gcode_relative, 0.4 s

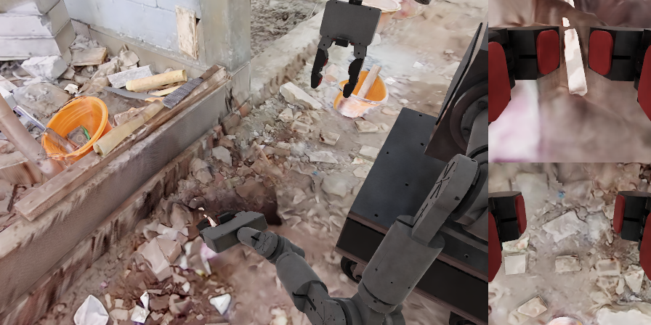R 438 -273 373, -1 24 -97, 100 7 0, 106. L 614 254 20, 65 -34 -68, -48 -88 -3, 20. Camera 135 823 1058, 37 -61 -70, -84 -54 2

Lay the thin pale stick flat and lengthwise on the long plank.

T2 G91 G1 X-0.2 Y-1.0 Z-0.4 A-0.2 B-0.1 C-0.1 S0.0
